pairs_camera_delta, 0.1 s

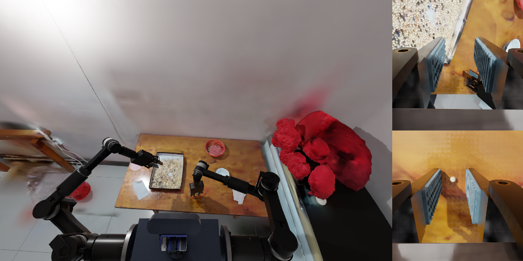R -1 491 1215, -2 64 77, 97 -18 18, 24. L -255 236 1097, 47 42 77, 81 -54 -20, 29. Camera 1266, 2 -64 -77

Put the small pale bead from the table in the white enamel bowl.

R: position x=+0 y=+1 z=+1 rotation rx=+0.2 ry=-0.2 rz=+0.0 grip=+2 | L: position x=+2 y=+2 z=+0 rotation rx=-0.3 ry=+0.2 rz=+0.0 grip=+1
